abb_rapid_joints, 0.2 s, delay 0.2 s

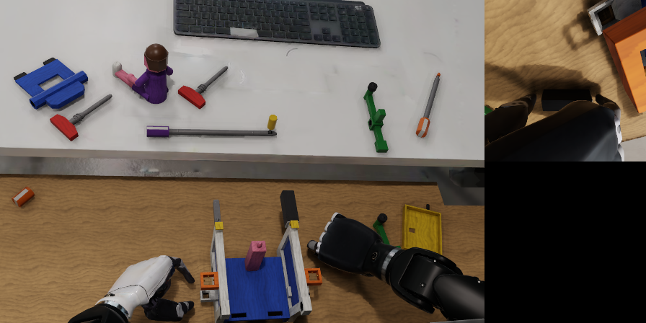R joints -24 -26 49 7 -82 -5 22, 401 -93 -108, 23 -11 -97, 44 90 0, 72, tips -22 74 170, -24 158 176, -27 102 120, -46 104 116, -64 103 111. L joints -2 30 -27 -2 22 8 -13, 319 152 -84, 4 -73 -69, 100 7 -1, 31, tips -6 90 165, -5 141 175, 7 99 121, 26 105 118, 44 109 116. Camera 8 192 713, 57 -13 -81, -2 -99 14
T_ROB_R: MoveAbsJ [-23.9,-26.1,49.2,6.8,-81.5,-5.0,21.5], vmax, fine, tool0;
T_ROB_R: g_MoveTo 72.0;
T_ROB_R: Set_thumb [-22.2,73.8,169.9];
T_ROB_R: Set_index [-23.8,157.9,175.5];
T_ROB_R: Set_middle [-27.0,101.9,120.4];
T_ROB_R: Set_ring [-45.6,104.1,115.9];
T_ROB_R: Set_little [-63.9,102.5,111.1];
T_ROB_L: MoveAbsJ [-2.1,29.5,-27.0,-2.5,22.4,8.1,-12.9], vmax, fine, tool0;
T_ROB_L: g_MoveTo 30.5;
T_ROB_L: Set_thumb [-5.7,89.9,164.7];
T_ROB_L: Set_index [-4.9,140.9,175.4];
T_ROB_L: Set_middle [6.6,99.2,121.5];
T_ROB_L: Set_ring [25.7,105.5,118.1];
T_ROB_L: Set_little [44.3,108.6,115.7];

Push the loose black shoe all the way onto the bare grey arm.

T_ROB_R: MoveAbsJ [-24.0,-26.0,49.4,6.8,-81.8,-5.0,21.4], vmax, fine, tool0;
T_ROB_R: g_MoveTo 12.4;
T_ROB_R: Set_thumb [-22.2,78.8,169.5];
T_ROB_R: Set_index [-23.7,151.0,176.1];
T_ROB_L: g_MoveTo 35.8;
T_ROB_L: Set_thumb [-5.7,90.0,164.7];
T_ROB_L: Set_index [-4.8,140.5,175.3];
